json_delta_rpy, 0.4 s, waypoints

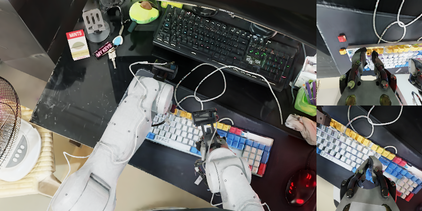R 394 -142 46, 56 8 -82, 13 -99 0, 0. L 488 -15 46, 9 -15 -99, -38 -92 10, 13. Camera 194 19 1327, 23 -2 -97, -7 -100 0

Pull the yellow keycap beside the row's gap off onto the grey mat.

{"right": {"position": {"x": -6.2, "y": -3.1, "z": -8.0}, "rotation": {"roll": -0.5, "pitch": 1.6, "yaw": 0.0}}, "left": {"position": {"x": 0.1, "y": 12.1, "z": 20.7}, "grip": 0.00}}
